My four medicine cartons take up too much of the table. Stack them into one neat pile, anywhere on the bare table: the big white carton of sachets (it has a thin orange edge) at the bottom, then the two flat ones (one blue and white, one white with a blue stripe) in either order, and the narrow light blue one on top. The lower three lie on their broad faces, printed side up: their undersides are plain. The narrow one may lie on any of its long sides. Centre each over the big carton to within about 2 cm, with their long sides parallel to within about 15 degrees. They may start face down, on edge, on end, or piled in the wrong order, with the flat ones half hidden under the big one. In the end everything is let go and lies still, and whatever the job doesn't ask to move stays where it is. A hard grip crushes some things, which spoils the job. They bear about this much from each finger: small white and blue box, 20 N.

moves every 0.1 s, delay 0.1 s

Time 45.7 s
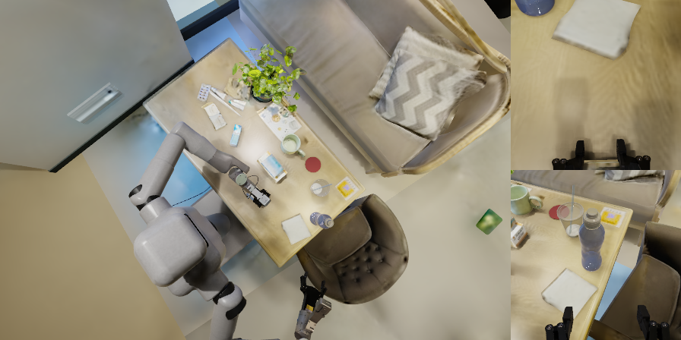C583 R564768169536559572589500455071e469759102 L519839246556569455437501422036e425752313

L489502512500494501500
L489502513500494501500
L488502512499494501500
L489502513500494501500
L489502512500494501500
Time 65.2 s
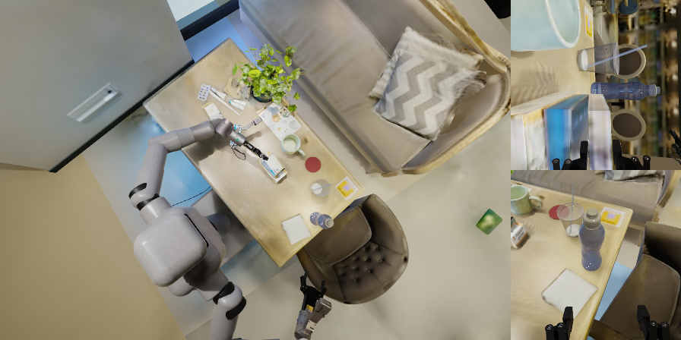C583 R564768169536559572589500455071e469759102 L518814301581523446516403482027e398771306

hold
L501500499505500505506
L501501498511500509506
L502496498513501509511
L501497499513501509508e497485510
L502497499513500509512e499485510
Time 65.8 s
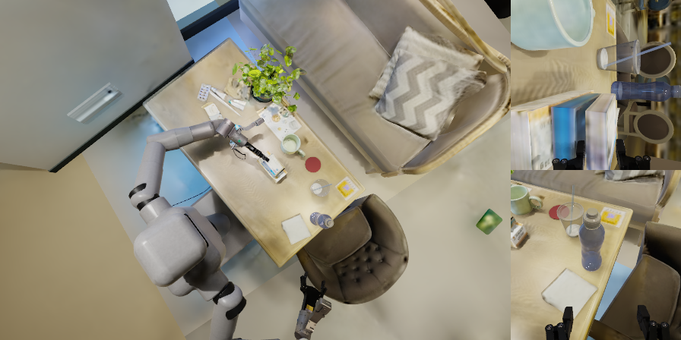C583 R564768169536559572589500455071e469759102 L518815300577541451528409468036e396768308

L501499498513501510509
L498497501507501505505
L495496506
L491500511
L491501511
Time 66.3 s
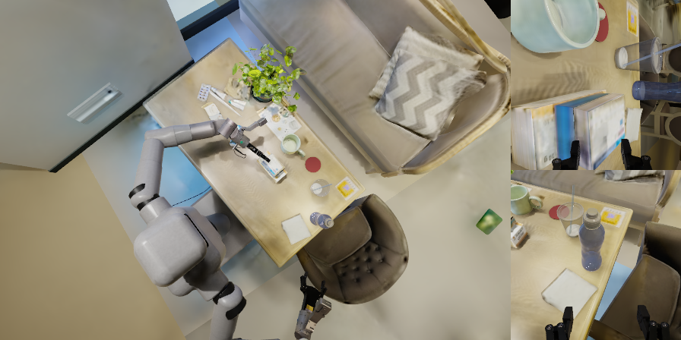C583 R564768169536559572589500455071e469759102 L517815302571555457537418457046e396763311

L491501511
L491501511
L492492511
L492483511
L496480507
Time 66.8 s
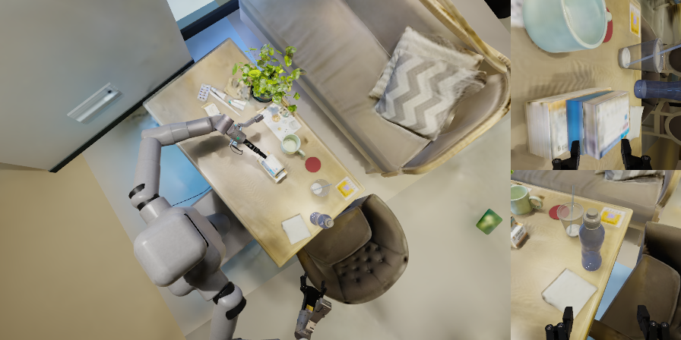C583 R564768169536559572589500455071e469759102 L513812306571555457538418457046e393761312

L498484504
L504484505506495505500e498487506
L509482510511490509500e502485508
L506485504507495505500
L501493499
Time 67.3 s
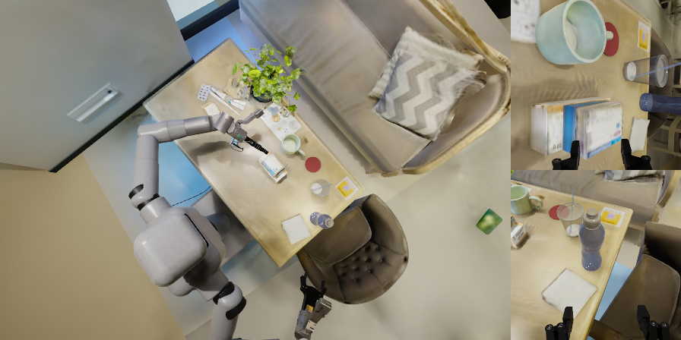C583 R564768169536559572589500455071e469759102 L515805309570564468548425455046e392756314

L498501501
hold
hold
L499503501502500501500e500499501
L500508503504498503500e502497502
L500514506508496506500e504494503
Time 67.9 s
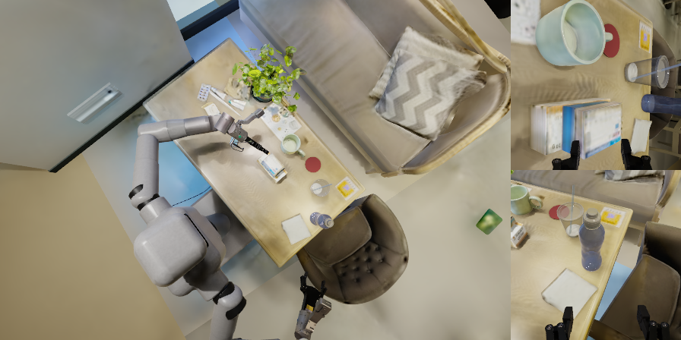C583 R564768169536559572589500455071e469759102 L515805310569566470549427453046e393755314

L498519509511494509500e505491505
L494522513514491511500e506488506
L488523516516489512500e506485506
L481523519517489513500e506483506
L473521522517487514500e506482506
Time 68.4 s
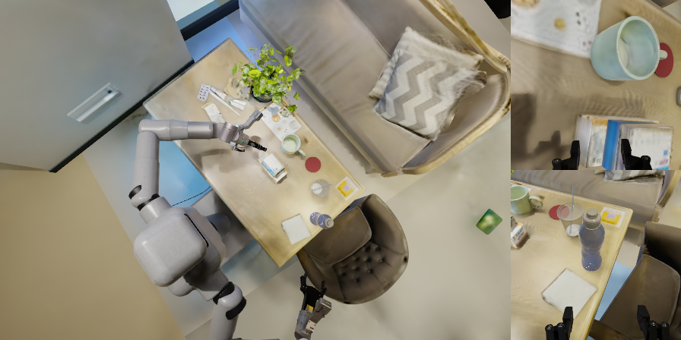C583 R564768169536559572589500455071e469759102 L511817317557582498570450449046e395750317

L466517523517485514500e505481506
L460512522516485514500e505481505
L456508521515485514500e504482505
L454504519513485512500e503483504
L456502514511487510500e502484503
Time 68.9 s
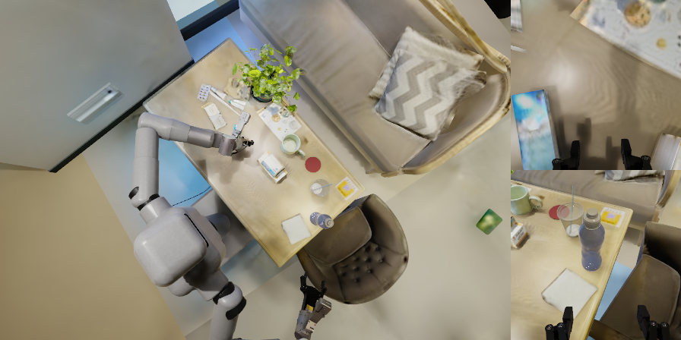C583 R564768169536559572589500455071e469759102 L488824330525589538594487467046e398741320

L461500512509488509500e501487502
L471498508506491506500e501491502
L484498504504495503500e500494501
L493499501e500497500
hold
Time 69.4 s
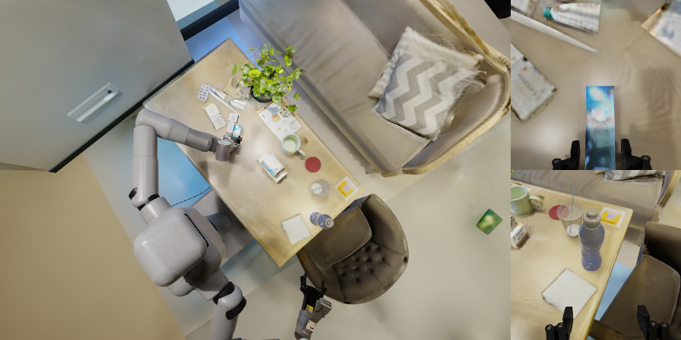C583 R564768169536559572589500455071e469759102 L475824333510587549598500480046e398736321

hold
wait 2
L501506501500501500509
L502512502500502500509
L500513502500502501506
L500514502499502501509
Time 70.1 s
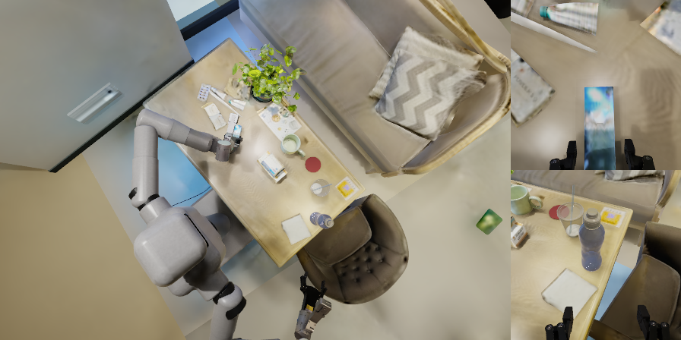C583 R564768169536559572589500455071e469759102 L475827334511586549598500478054e399737321

L501515503499502500508
L500514503500501500505
L500513504
L501513506
L501514507
